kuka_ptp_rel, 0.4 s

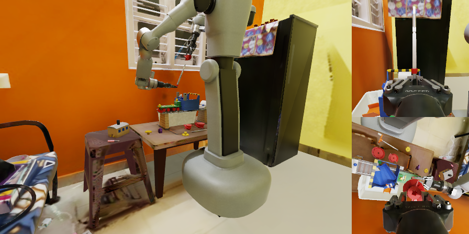R joints 31 53 -63 116 -2 26 -65, 357 15 614, 2 37 -93, -25 90 35, 36. L joints 41 -42 36 -56 -56 -39 76, 358 131 356, -8 -98 -15, -100 8 1, 10. Camera -814 885 450, 81 -53 -25, -54 -84 1

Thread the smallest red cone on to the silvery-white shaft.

R: PTP_REL {A1 -0.19, A2 0.27, A3 -0.26, A4 -0.09, A5 -0.40, A6 -0.19, A7 0.31}
R: GRIP(0.0)
L: PTP_REL {A1 1.05, A2 -0.97, A3 -2.85, A4 0.10, A5 0.65, A6 0.95, A7 1.16}
L: GRIP(0.0)
